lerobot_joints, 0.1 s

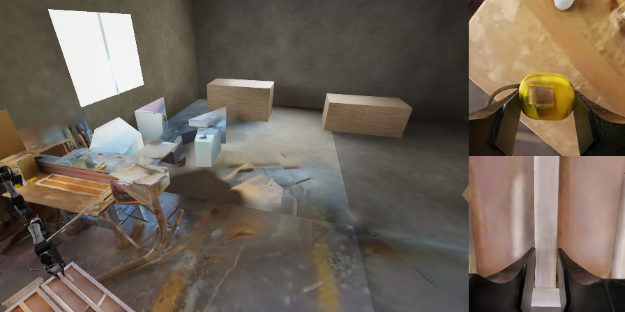R joints -100 155 139 -37 -9 -12, -87 -852 -1, 5 -61 -79, -100 -9 0, 24. L joints 78 87 56 -26 7 11, 87 568 82, 23 50 -84, 90 -43 -1, 58. Camera -186 -2428 1556, 71 50 -50, 58 -82 0
{"right_j1.pos": -99.8, "right_j2.pos": 155.3, "right_j3.pos": 138.7, "right_j4.pos": -36.9, "right_j5.pos": -8.9, "right_j6.pos": -12.2, "right_grip.pos": 28, "left_j1.pos": 77.7, "left_j2.pos": 86.8, "left_j3.pos": 56.0, "left_j4.pos": -26.4, "left_j5.pos": 6.8, "left_j6.pos": 11.3, "left_grip.pos": 66}

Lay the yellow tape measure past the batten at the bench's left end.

{"right_j1.pos": -99.8, "right_j2.pos": 155.3, "right_j3.pos": 138.7, "right_j4.pos": -36.9, "right_j5.pos": -8.9, "right_j6.pos": -12.2, "right_grip.pos": 10, "left_j1.pos": 82.8, "left_j2.pos": 92.3, "left_j3.pos": 62.0, "left_j4.pos": -25.7, "left_j5.pos": 9.2, "left_j6.pos": 13.2, "left_grip.pos": 41}
